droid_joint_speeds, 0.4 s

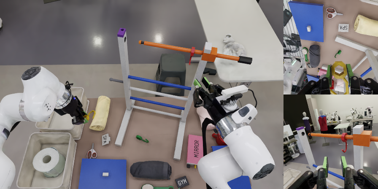R joints 15 -45 6 -141 5 182 5, 463 -225 605, 94 33 -6, 33 -94 -10, 32. L joints -23 -19 10 -111 -14 97 -115, 455 246 354, 0 -28 -96, 97 22 -7, 34. Camera 3 -10 1233, 55 0 -84, -1 -100 0

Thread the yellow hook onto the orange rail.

[0.01, 0.00, 0.05, 0.02, -0.14, -0.06, -0.17, 0.63, -0.02, -0.07, -0.07, 0.07, -0.17, -0.08, -0.32, 1.00]
